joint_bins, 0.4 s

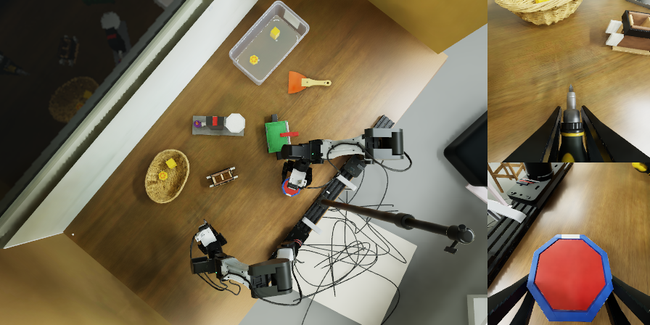R joints 39 95 39 -12 -45 -61, 156 39 58, -25 71 -66, 94 34 1, 74. L joints 44 101 44 -14 41 58, 304 396 44, 64 -29 -71, -37 -93 5, 26. Camera 314 157 1424, 4 -5 -100, -77 -64 0

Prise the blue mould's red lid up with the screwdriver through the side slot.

122 107 104 152 139 161 93 121 117 120 91 138 173 0
